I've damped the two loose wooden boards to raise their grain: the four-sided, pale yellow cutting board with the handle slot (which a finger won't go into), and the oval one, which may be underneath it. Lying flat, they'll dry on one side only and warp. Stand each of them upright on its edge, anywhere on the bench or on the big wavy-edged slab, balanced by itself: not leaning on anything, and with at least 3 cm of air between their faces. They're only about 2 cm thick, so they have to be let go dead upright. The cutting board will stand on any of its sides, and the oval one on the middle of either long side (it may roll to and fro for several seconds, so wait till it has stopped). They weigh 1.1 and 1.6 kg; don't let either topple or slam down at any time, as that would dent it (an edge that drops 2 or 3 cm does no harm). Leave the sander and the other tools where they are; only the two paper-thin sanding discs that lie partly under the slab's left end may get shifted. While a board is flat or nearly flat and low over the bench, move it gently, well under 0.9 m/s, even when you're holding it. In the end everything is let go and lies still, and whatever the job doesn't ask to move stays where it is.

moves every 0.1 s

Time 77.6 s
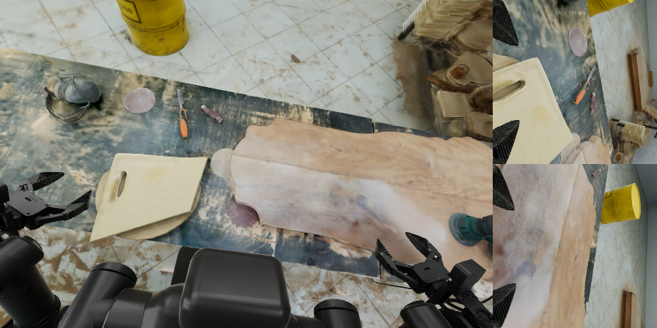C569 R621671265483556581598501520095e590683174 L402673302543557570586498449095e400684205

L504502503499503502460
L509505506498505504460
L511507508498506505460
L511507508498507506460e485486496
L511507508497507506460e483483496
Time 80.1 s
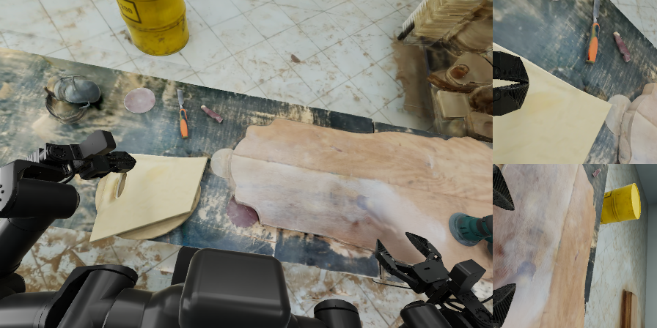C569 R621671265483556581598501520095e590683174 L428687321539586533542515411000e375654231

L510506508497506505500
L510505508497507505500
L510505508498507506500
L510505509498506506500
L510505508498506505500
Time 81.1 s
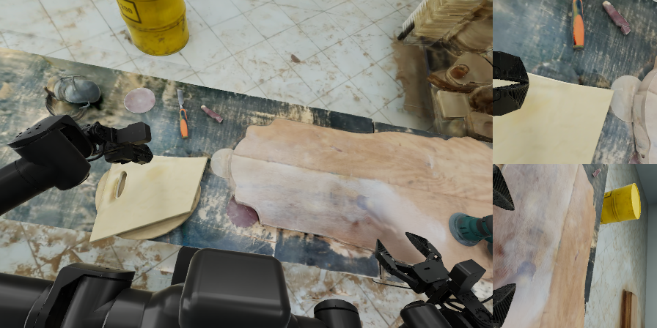C569 R621671265483556581598501520095e590683174 L439692327531593520520514403000e373619249

L509507510496507508500e524443533
L510512506496507507500
L509511506497506506500
L510508507497507506500
L509508507497506506500
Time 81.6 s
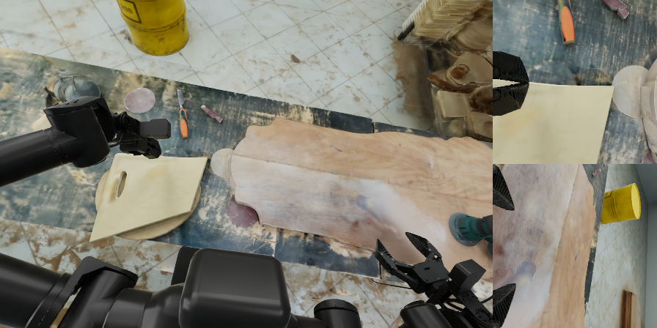C569 R621671265483556581598501520095e590683174 L444695333521597512505511401000e385599264

L509508507497506505500
L510508507497506505500
L509507507498506505500
L509506506498506505500
L507506506498505505500
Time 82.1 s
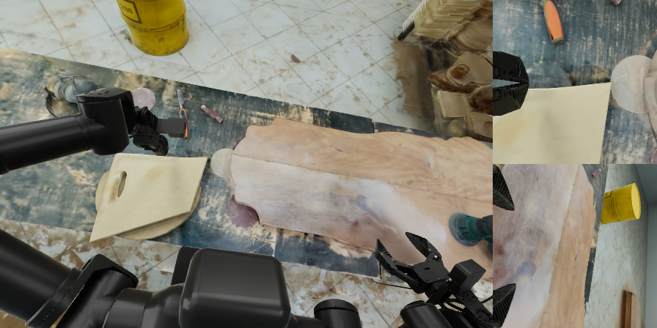C569 R621671265483556581598501520095e590683174 L449698336513599506493507400000e396594273

L506505506499504504500
L506505505499504503500
L505504504498504503500
L505504504499503503500
L505504505499503502500
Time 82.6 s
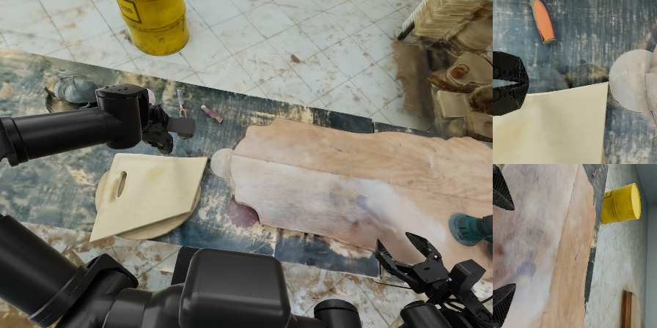C569 R621671265483556581598501520095e590683174 L452700338508600504486505401000e402593278

L504504504499503502500
L503503504499502502500
L503502502499502502500
L503502503
L503502503500502502500
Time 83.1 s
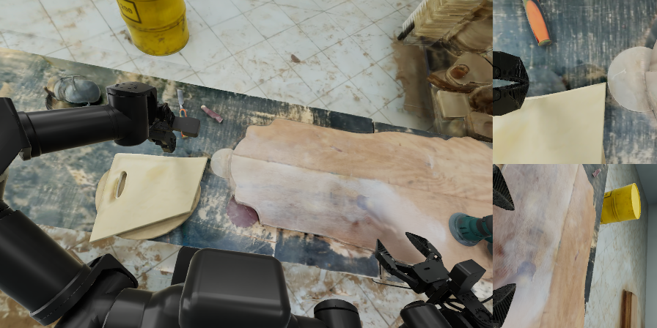C569 R621671265483556581598501520095e590683174 L454701339506600502483503401000e406593281

L502502502
L502502502499502501500
L502502502
L502502502500501501500
L502502502
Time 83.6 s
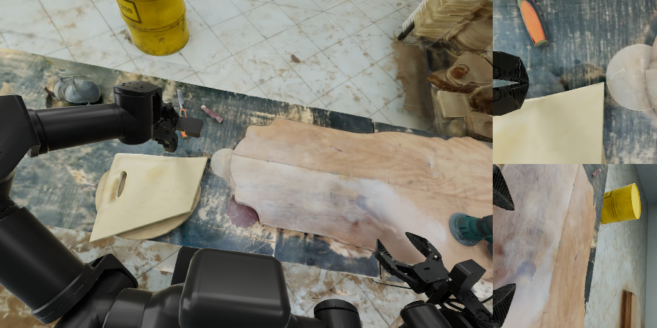C569 R621671265483556581598501520095e590683174 L455702340504600501480502402000e409593283

L502502502500501501500
L502501502500501502500
L502501502500502502500
L501501502e502504503
L501502502
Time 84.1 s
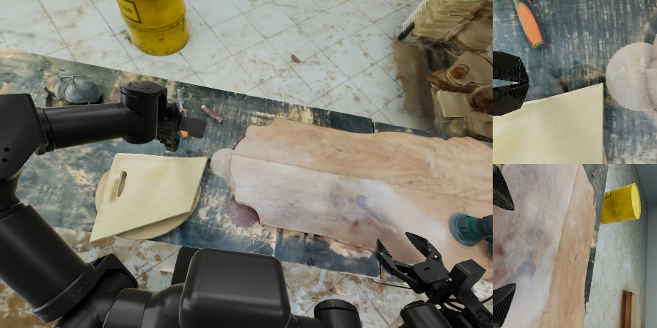C569 R621671265483556581598501520095e590683174 L456702341501600501478501402000e411593284

L502502501499501500500
L501502501
L501502502500501501500
L501501502
hold
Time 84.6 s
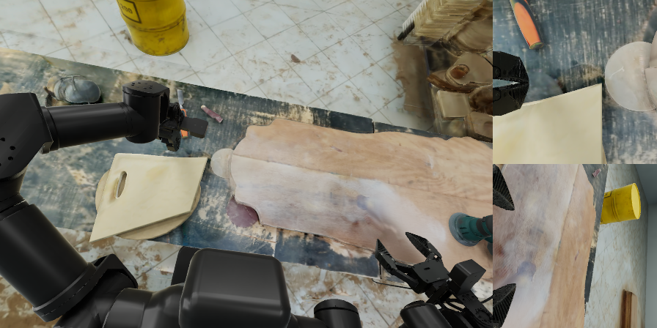C569 R621671265483556581598501520095e590683174 L457703341501600500477501403000e411594285

hold
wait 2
L500506499
L500512497
L499516496
L499514491
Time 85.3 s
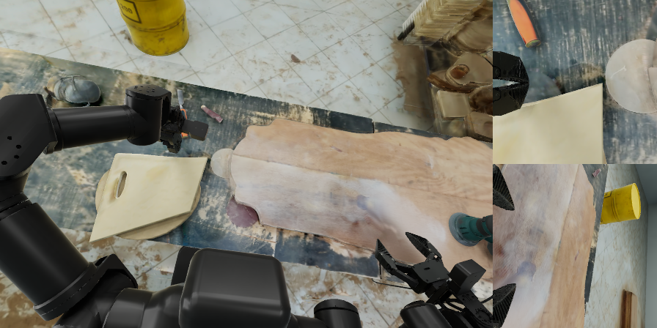C569 R621671265483556581598501520095e590683174 L457707341501600501477501403000e411595286

L498512488
L498509487
L497506485
L497505479
L496505476497500501500
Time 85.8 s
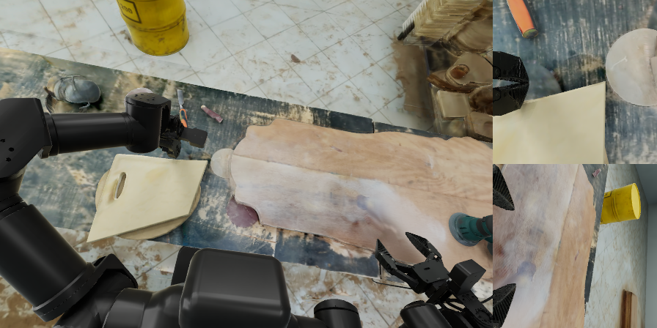C569 R621671265483556581598501520095e590683174 L456709337500600503476503403000e409595285

L496504476497500501500
L496503477497500500500
L496503476497499500500e488503493
L495504478
L497504479
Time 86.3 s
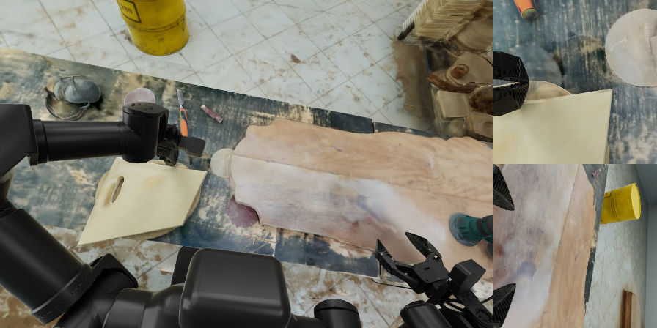C569 R621671265483556581598501520095e590683174 L455709329500600503476502403000e405595282

L497503478
L496503476
L496503477
L496503477
L496503477
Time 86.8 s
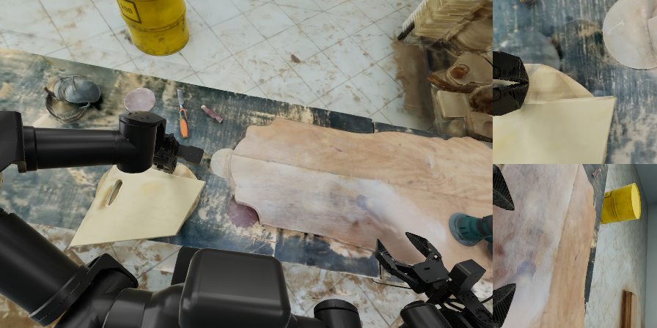C569 R621671265483556581598501520095e590683174 L454709322500600503476503403000e402595279

L496504477
L496503478
L496503476
L495503476
L495503477
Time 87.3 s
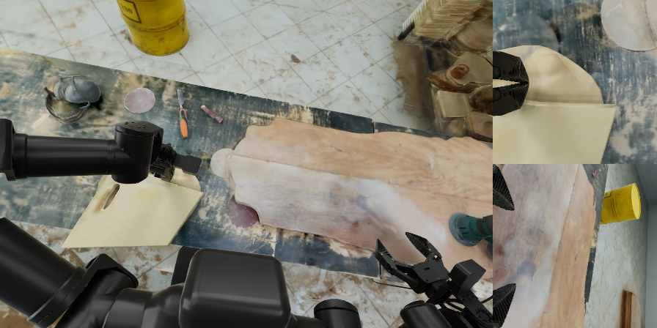C569 R621671265483556581598501520095e590683174 L452709315500600503476503403000e399594277

L496503478
L496503479
L496504480e491506495
L496503481e492506495
L498503485
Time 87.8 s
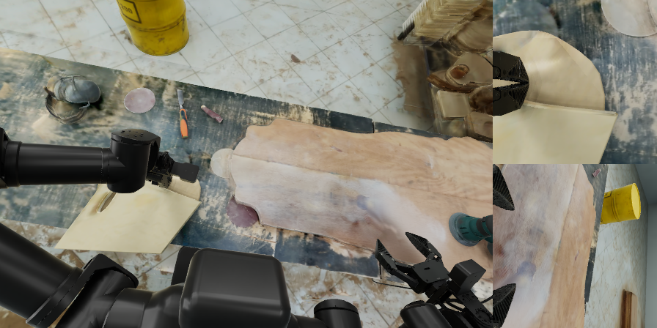C569 R621671265483556581598501520095e590683174 L451709310500600503476503403000e396596274

L498500486
L497497486
L498492489
L499488494
L499486497
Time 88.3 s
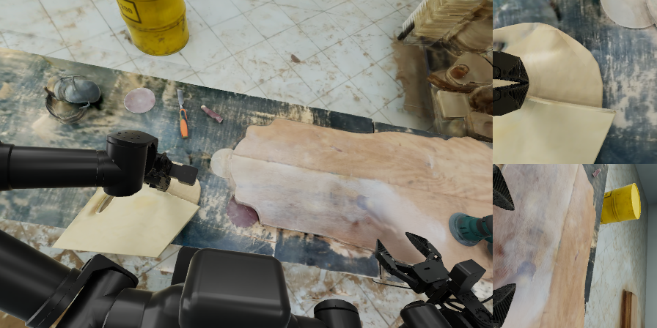C569 R621671265483556581598501520095e590683174 L451706306500600500477500403000e394594272

L500485500
L500491501
L500497500
L500499499
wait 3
L497499495503501498540
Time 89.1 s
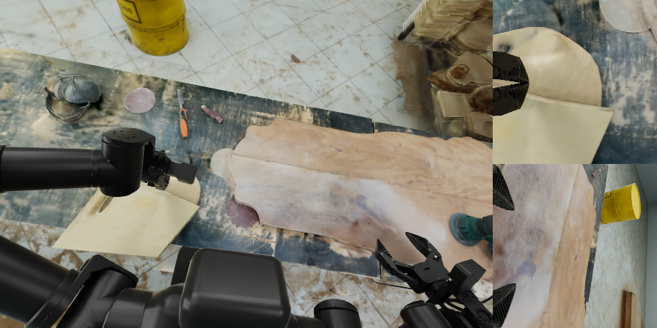C569 R621671265483556581598501520095e590683174 L450702306500600501476501403003e392594269

L493499490505502497540
L492499488506502497540
L493498490507501497531
L493497489507501496520
L493497489507502496511
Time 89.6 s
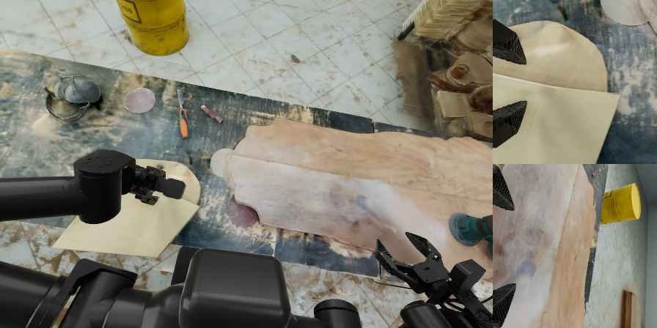C569 R621671265483556581598501520095e590683174 L446702301506599512474513404054e381599257

L493498489507502496500
L493497489507501496500
L493497489506501496500
L491495492507501497500
L488496491507501498500
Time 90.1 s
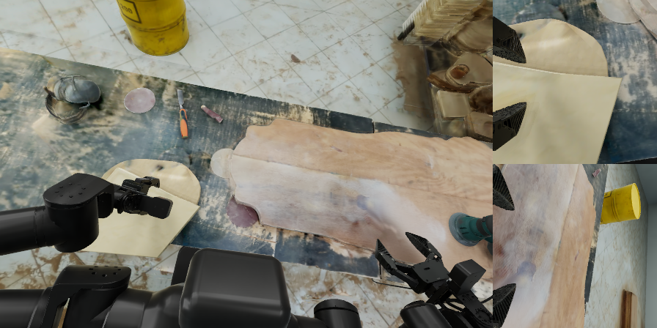C569 R621671265483556581598501520095e590683174 L443701295514596523472526408056e377596239

L489497489507501498500
L488498489507501498500
L488498488506501497500e520465467
L488499487505500497500e522468471
L487499487505500498500
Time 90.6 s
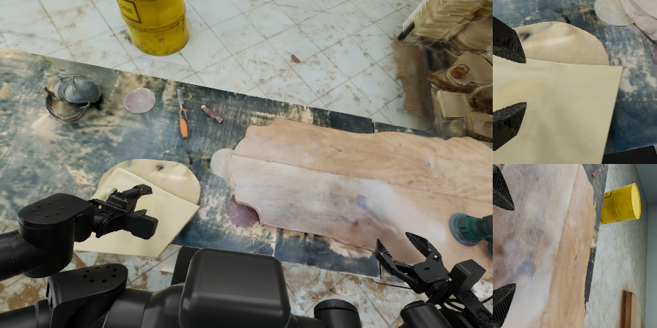C569 R621671265483556581598501520095e590683174 L439700290520592534471539413056e384580222

L489499486506501498500
L489499487506500497500
L490500486505500497500
L489500487506500497500
L488500487506500497500e518484494
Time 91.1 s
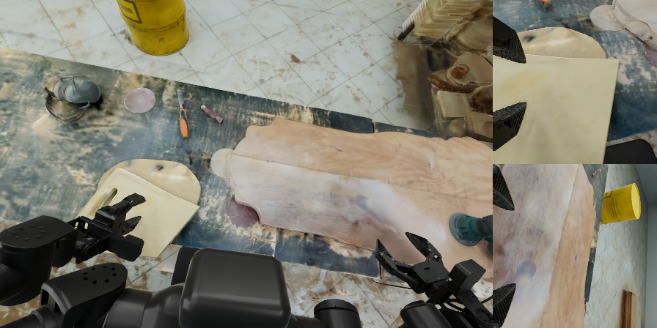C569 R621671265483556581598501520095e590683174 L436699285527586544471551419056e392572213

L487501486505500498500e516486498
L487501485504500498500
L489500486505500497500
L488500487505500498500
L489501486505501498500
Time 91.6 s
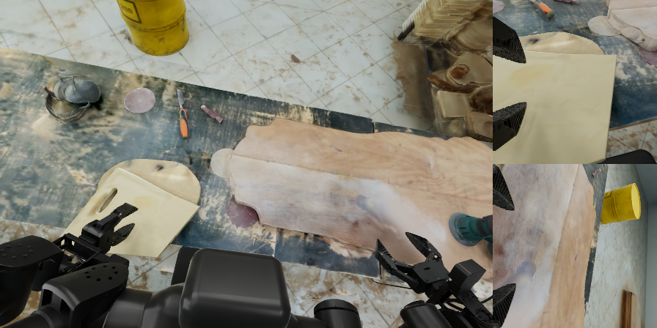C569 R621671265483556581598501520095e590683174 L431698279533578553472562427056e398568211

L489500486505501497500
L489500486505500497500
L489500486506500498500
L491500486505500497500
L491501485505501497500
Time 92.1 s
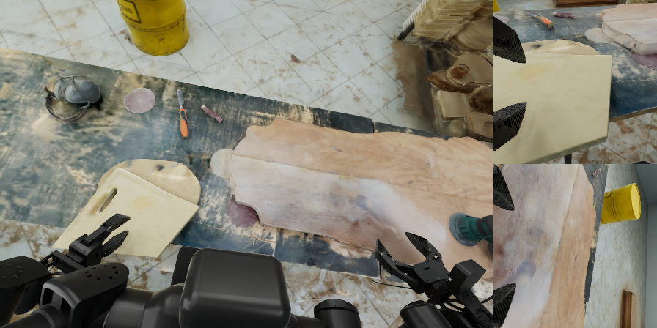C569 R621671265483556581598501520095e590683174 L427696273539569561474572435056e398569209

L491500486506501497500e494508490
L491500486505501497500e494509488
L492499488506501497500
L492499487507501497500
L493500487506501497500
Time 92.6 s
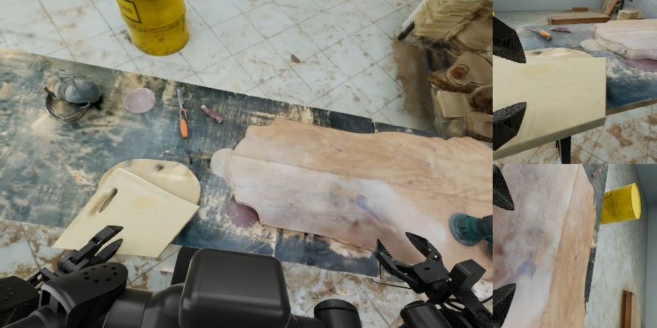C569 R621671265483556581598501520095e590683174 L424696266545559567477580445056e394573205

L492500487505501497500
L493499486506501497500
L493500486506501497500
L494500487506501497500
L494500487506501497500
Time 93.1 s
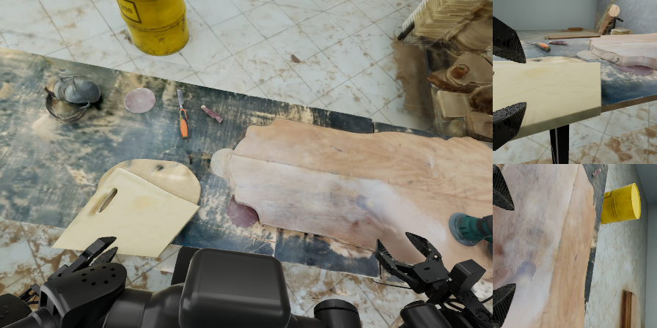C569 R621671265483556581598501520095e590683174 L421695260550548572481587455056e391578202

L493500487506501497500
L493501486506501497500
L493502486507501497500
L494502487506501497500
L494506488506502497500
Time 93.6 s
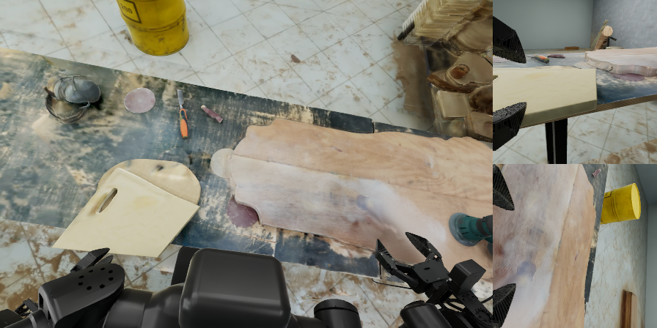C569 R621671265483556581598501520095e590683174 L419695253555536576485593466056e386586199

L494509489507502497500
L495509490506501497500
L496511493506501497500
L496513495507502497500
L496513496507502497500
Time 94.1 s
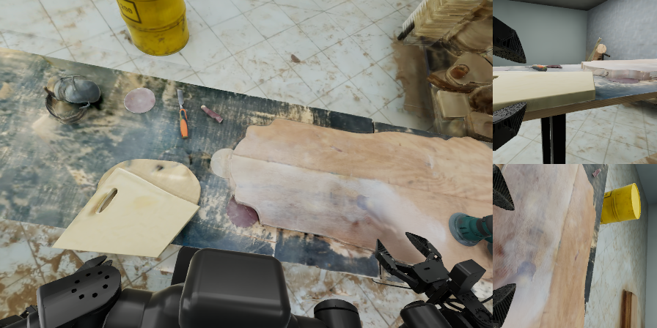C569 R621671265483556581598501520095e590683174 L417699249558525577490597477056e380597197

L496514498506502497500
L497515499506502497500
L498514500506502498500
L498512503504501499500
L498510507
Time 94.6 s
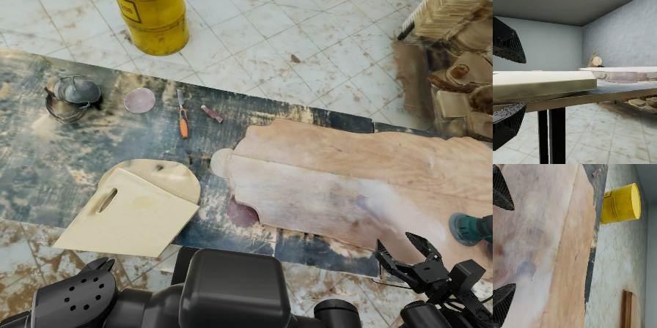C569 R621671265483556581598501520095e590683174 L415706250561514578494599487056e376610198

L498509508
L498507506e501509494
L498505506e502506492
L498502508
L499501508
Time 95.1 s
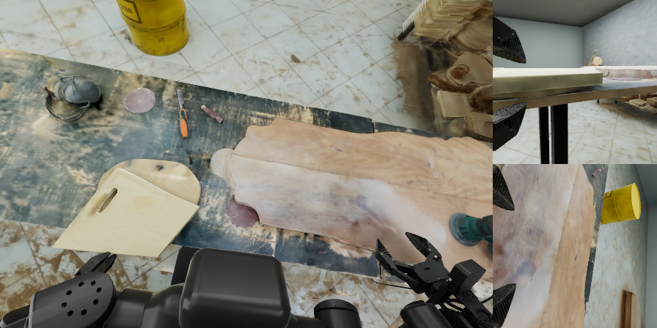C569 R621671265483556581598501520095e590683174 L415709253561514578494599487056e375613197

L499501507
L499501507
L499501506e502504495
L499501505e502503493
L498500505
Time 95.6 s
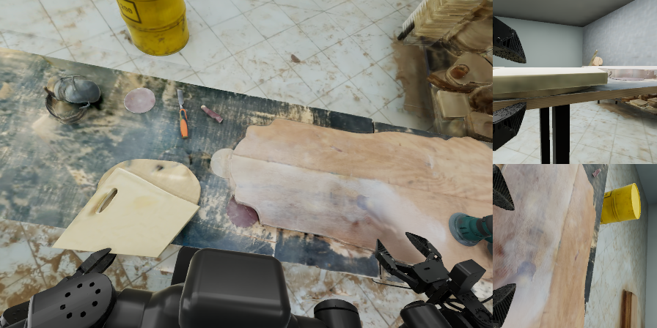C569 R621671265483556581598501520095e590683174 L415709256561514578494599487056e376614196

L499500504
L499500504
L499500504
L500499504
L500499504
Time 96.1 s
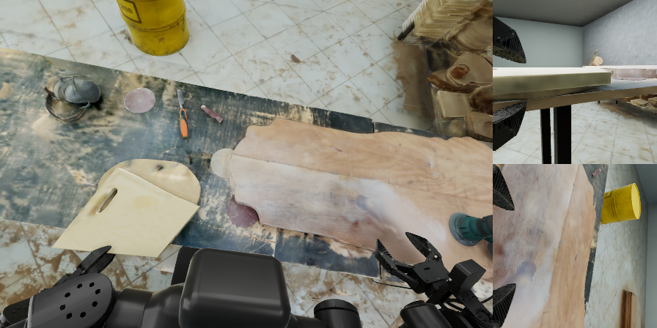C569 R621671265483556581598501520095e590683174 L414709257561514578494599487056e375615196

L500499503e502502494
L500500502e503503494
L499500503
L499500503
L499500503
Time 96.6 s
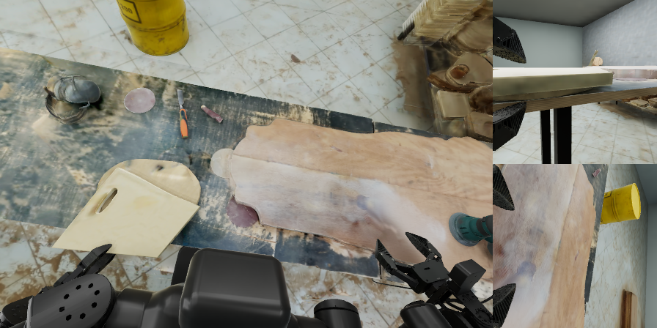C569 R621671265483556581598501520095e590683174 L415709259561514578494599487056e376615195

L499500503
L499500503
L499500503
L500500503
L500500502
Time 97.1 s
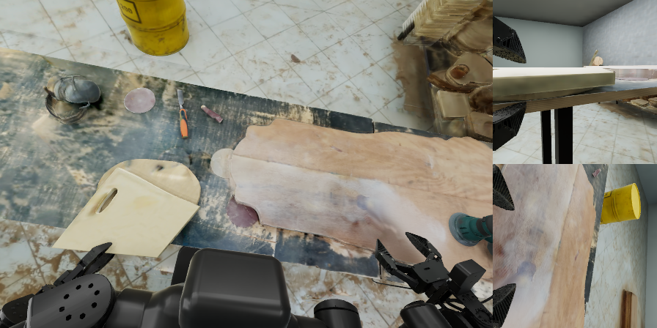C569 R621671265483556581598501520095e590683174 L414709260561514578494599487056e376615195

hold
Le502502495
Le502502495
hold
hold
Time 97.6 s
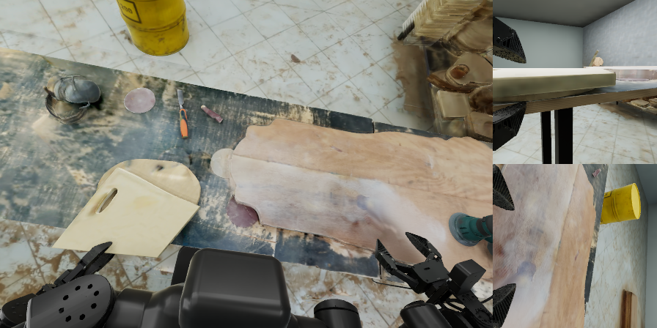C569 R621671265483556581598501520095e590683174 L415709260561514578494599487056e376615194

hold
L499499500500500500460
L499498500500500500460
L500493500500500500460
L501486501500500500470
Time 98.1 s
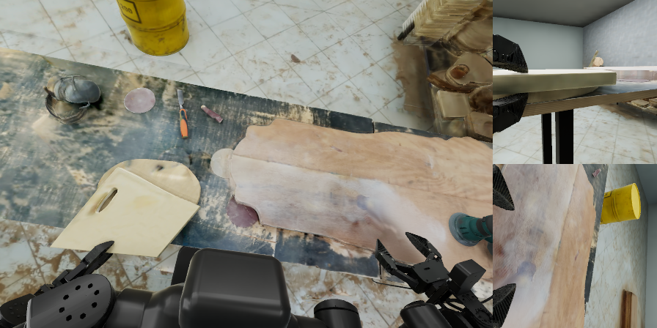C569 R621671265483556581598501520095e590683174 L414707260561514578494599487028e377614194

L502485502500500500472
L502484502500500500473
L502485502499501500474
L502485502497501501475
L503486502495500502477
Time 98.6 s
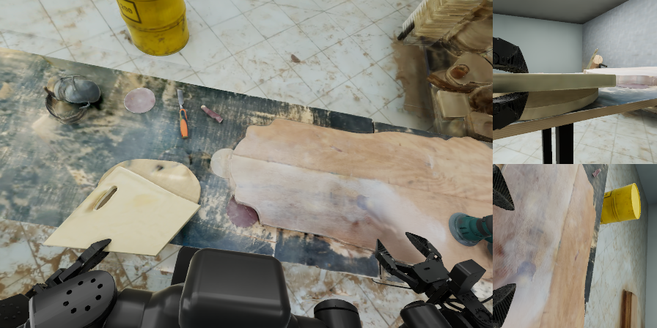C569 R621671265483556581598501520095e590683174 L415700261561517577492598484024e380606192

L503485502494500502477
L503485502493500503477
L502486502494500503490
L502486503494500503490
L502486503493501503490
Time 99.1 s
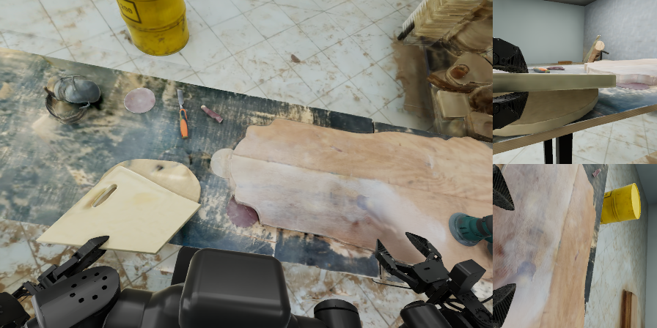C569 R621671265483556581598501520095e590683174 L416693263560529575487596474023e385593192

L503486503493501503490
L503486503493500503490
L503487503493500503490
L503488504493500503490e513475512
L503488505493501503490
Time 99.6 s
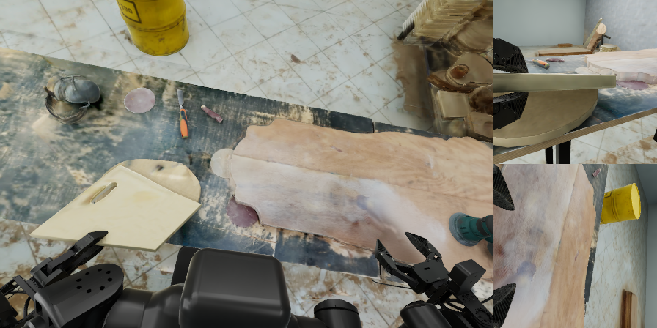C569 R621671265483556581598501520095e590683174 L417687265558540571482591462023e392580196

L503488505493501503490
L504487506493500504490
L504488505493500503490
L504489505493501503490
L504489506493501503490
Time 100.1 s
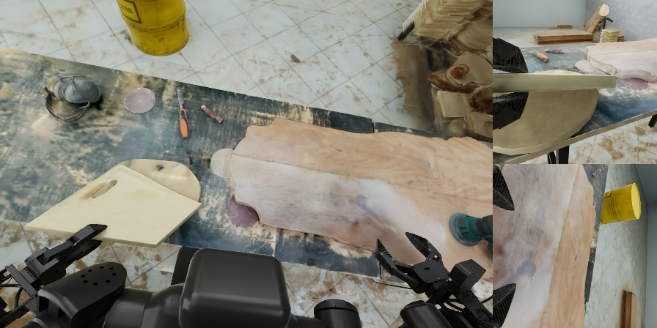C569 R621671265483556581598501520095e590683174 L418681269555552565478585452023e400570201

L505489507493500503490
L505489507493500503490
L505490506494501503490
L505490507494501503490
L505490508493500503490
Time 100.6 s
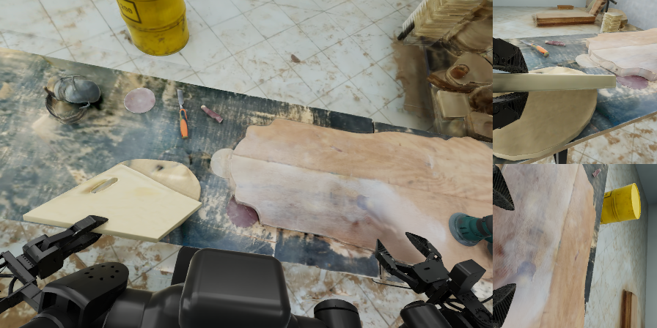C569 R621671265483556581598501520095e590683174 L420675272552562559473577443023e409561208

L505490508493500504490
L505490508493501504490
L505491508493501503490
L505491508493501503490
L505492508493501503490
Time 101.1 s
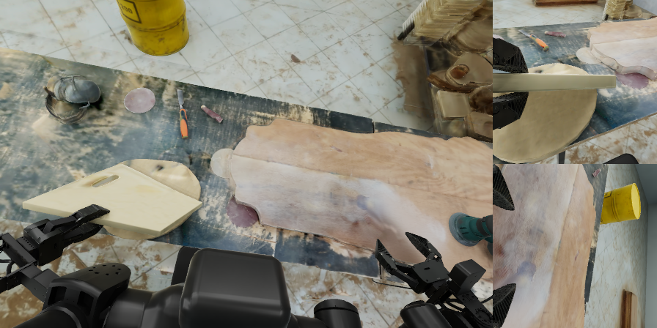C569 R621671265483556581598501520095e590683174 L422670277548571551469568434023e420555216

L505492509493501503490e516494508
L506492509493500503490e515495505
L505492509494501503490
L505493509493501503490
L506493510493501503490e514496508
